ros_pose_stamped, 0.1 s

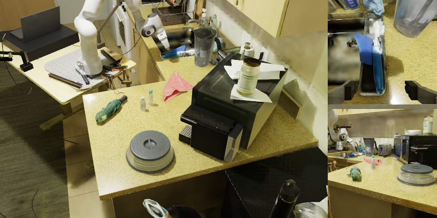R 256 536 115, 20 34 -92, 84 -55 -2, 76. Camera 1673 -1083 1240, -51 58 -64, 75 67 0
pose: {position: {x: 0.2555, y: 0.5363, z: 0.1150}, orientation: {x: -0.864, y: -0.463, z: -0.170, w: 0.106}}
gripper: {position: 0.0759}

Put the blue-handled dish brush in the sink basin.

pose: {position: {x: 0.2435, y: 0.5582, z: 0.1039}, orientation: {x: -0.842, y: -0.493, z: -0.187, w: 0.111}}
gripper: {position: 0.0780}
